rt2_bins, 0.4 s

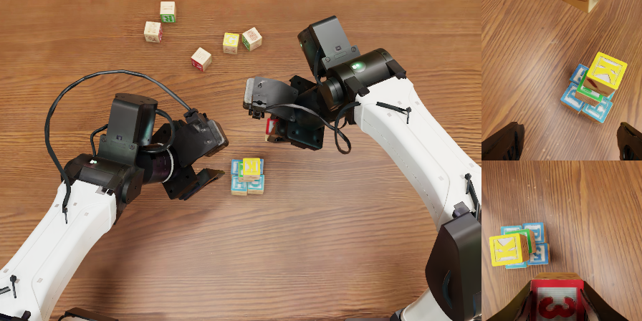R 334 -40 144, 6 48 -88, 99 -15 -1, 29. L 291 71 126, 31 -63 -71, -89 -45 1, 58. Camera 33 25 893, 31 -1 -95, -2 -100 0

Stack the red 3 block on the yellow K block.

0 105 136 121 127 130 148 210 128 152 127 130 130 172 101
